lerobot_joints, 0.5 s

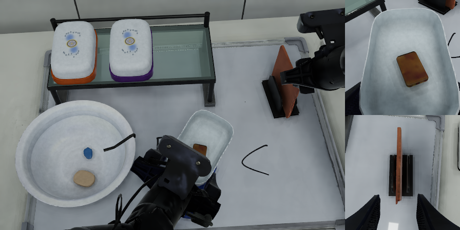R joints 12 96 -68 -3 36 5, 414 -241 162, 50 7 -86, 12 -99 -1, 35. L joints -64 104 -49 -80 -32 63, 279 -26 109, 72 -34 -61, -52 -84 -16, 77. Camera 2 7 729, 52 -2 -85, -5 -100 -1
{"right_j1.pos": 12.3, "right_j2.pos": 95.7, "right_j3.pos": -67.7, "right_j4.pos": -3.3, "right_j5.pos": 36.2, "right_j6.pos": 5.5, "right_grip.pos": 35, "left_j1.pos": -63.6, "left_j2.pos": 104.1, "left_j3.pos": -48.9, "left_j4.pos": -80.2, "left_j5.pos": -31.6, "left_j6.pos": 63.5, "left_grip.pos": 77}

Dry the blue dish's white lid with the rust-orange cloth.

{"right_j1.pos": 12.3, "right_j2.pos": 95.7, "right_j3.pos": -67.7, "right_j4.pos": -3.3, "right_j5.pos": 36.2, "right_j6.pos": 5.5, "right_grip.pos": 36, "left_j1.pos": -45.5, "left_j2.pos": 87.2, "left_j3.pos": -27.9, "left_j4.pos": -53.4, "left_j5.pos": -32.9, "left_j6.pos": 74.5, "left_grip.pos": 66}
